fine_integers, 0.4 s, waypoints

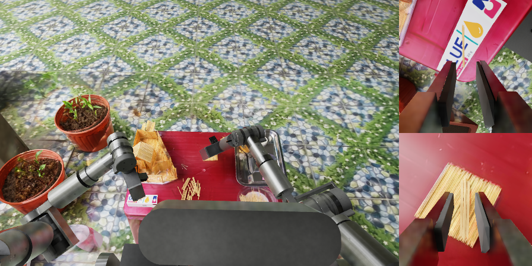R 675 -4 29, 44 26 -86, 50 -87 0, 17. L 435 278 94, 0 1 -100, -87 -49 -1, 16. Camera -37 25 987, 65 2 -76, 3 -100 0
67479,-418,2901,-28033,-7521,-7733,1734,43482,27777,9363,-27029,15813,28,1556

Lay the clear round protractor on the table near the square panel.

65741,-2862,8139,-28007,-7592,-7604,2978,43338,27845,9077,-27065,15789,16,1550
